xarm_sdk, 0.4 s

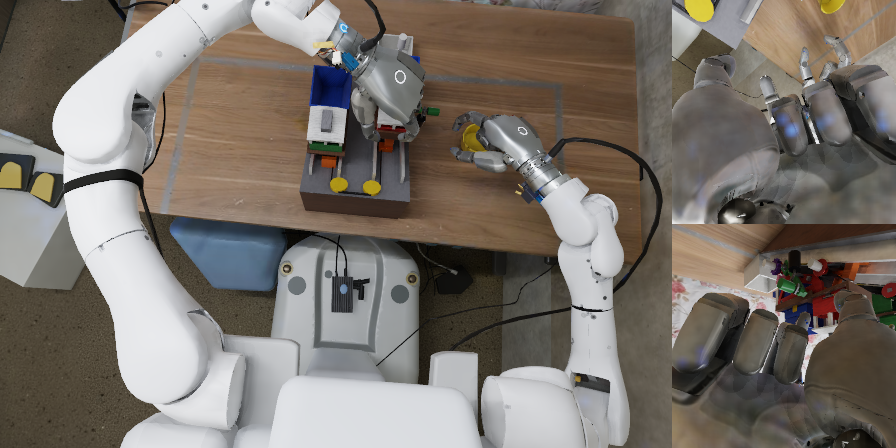R 467 -178 236, 19 53 -83, -98 4 -21, 32, tips -63 -140 236, -59 -181 237, -29 -143 139, -8 -144 134, 11 -149 126. L 416 -27 346, -2 -8 -100, 4 -100 7, 32, tips -65 146 221, -64 187 222, -33 153 124, -12 156 120, 8 161 112. Camera 107 43 1037, 20 2 -98, 8 -100 0
right.set_servo_cartesian([467.1, -178.0, 236.4, -166.0, 31.6, -84.7])
right.set_gripper_position(286)
right.move_thumb(-62.7, -139.6, 236.4)
right.move_index(-59.0, -181.4, 237.1)
right.move_middle(-29.1, -142.9, 139.1)
right.move_ring(-8.3, -143.5, 134.2)
right.move_little(11.3, -148.8, 126.0)
left.set_servo_cartesian([415.5, -27.0, 346.3, 175.7, 1.0, 2.0])
left.set_gripper_position(283)
left.move_thumb(-65.2, 146.0, 220.6)
left.move_index(-63.8, 187.3, 221.9)
left.move_middle(-32.9, 153.4, 123.6)
left.move_ring(-11.7, 155.8, 120.1)
left.move_little(8.2, 161.3, 112.3)

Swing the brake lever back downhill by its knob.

right.set_servo_cartesian([465.3, -176.1, 234.5, -166.3, 31.6, -84.6])
right.set_gripper_position(307)
right.move_thumb(-62.5, -140.0, 236.3)
right.move_index(-58.7, -180.8, 236.9)
right.move_little(11.3, -148.9, 126.0)
left.set_servo_cartesian([416.9, -17.4, 357.1, 175.9, 0.9, 2.3])
left.set_gripper_position(307)
left.move_thumb(-65.2, 146.1, 220.6)
left.move_ring(-11.7, 156.0, 119.8)
